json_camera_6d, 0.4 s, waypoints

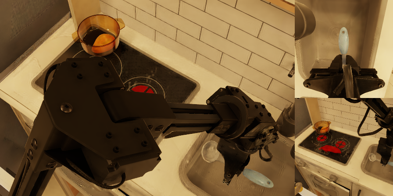R 146 110 625, 2 51 86, -52 74 -42, 8. Camera 689, 0 -52 -86
{"arm": {"position": [0.146, 0.110, 0.625], "rotation": [0.853, 0.438, -0.284, -0.521, 0.741, -0.423], "gripper": 0.008}}

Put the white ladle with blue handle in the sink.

{"arm": {"position": [0.162, 0.156, 0.678], "rotation": [0.844, 0.455, -0.285, -0.537, 0.732, -0.420], "gripper": 0.000}}
